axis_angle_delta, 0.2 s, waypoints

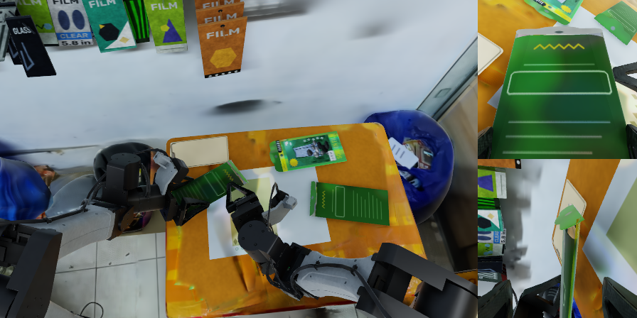R 299 9 92, 86 38 -35, -28 -24 -93, 64. L 318 105 61, 27 -83 -48, -79 -48 38, 90. Camera 47 5 843, 41 0 -91, -1 -100 0

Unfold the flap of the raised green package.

right position: 1.2 0.3 -0.4; rotation: -0.96 0.00 -0.28 0.6; gripper: 6.3
left position: -0.1 -0.1 1.4; rotation: -0.41 -0.85 -0.35 2.7; gripper: 8.8
